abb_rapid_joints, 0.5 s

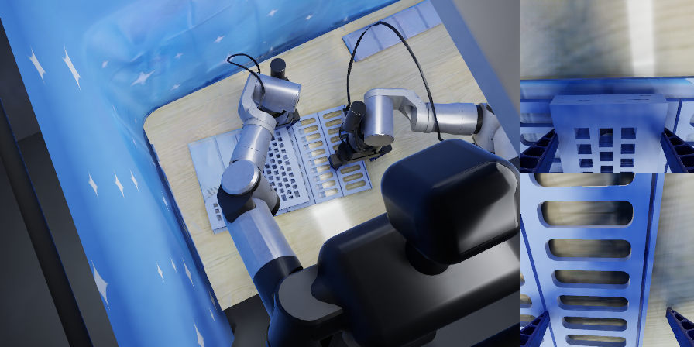R joints -41 -39 55 -103 -56 85 -20, 250 -112 20, -8 9 -99, -16 -98 -8, 103. L joints -70 16 -59 -43 63 77 57, 429 59 29, 0 -1 -100, -14 -99 1, 86. Camera 97 248 1373, 17 -8 -98, -42 -91 0
T_ROB_R: MoveAbsJ [-40.8,-39.2,54.8,-103.1,-55.6,85.2,-19.7], vmax, fine, tool0;
T_ROB_R: g_MoveTo 102.9;
T_ROB_L: MoveAbsJ [-70.2,15.5,-59.0,-42.6,63.2,76.7,57.3], vmax, fine, tool0;
T_ROB_L: g_MoveTo 86.0;

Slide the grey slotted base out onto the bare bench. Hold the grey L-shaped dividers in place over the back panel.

T_ROB_R: MoveAbsJ [-39.9,-41.0,54.5,-104.1,-55.9,84.8,-20.4], vmax, fine, tool0;
T_ROB_R: g_MoveTo 103.3;
T_ROB_L: MoveAbsJ [-70.2,15.5,-59.0,-42.6,63.2,76.8,57.3], vmax, fine, tool0;
T_ROB_L: g_MoveTo 44.6;
